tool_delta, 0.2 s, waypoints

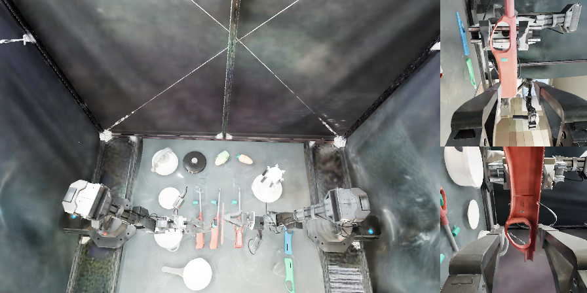R 53 1100 207, -100 3 2, -3 -100 -2, 38. L -11 1084 168, 100 -1 -2, -1 -100 1, 38. Camera 1264, 3 91 42, 100 -3 0

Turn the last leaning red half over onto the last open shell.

R501507503498500501494 L502497499500501502499
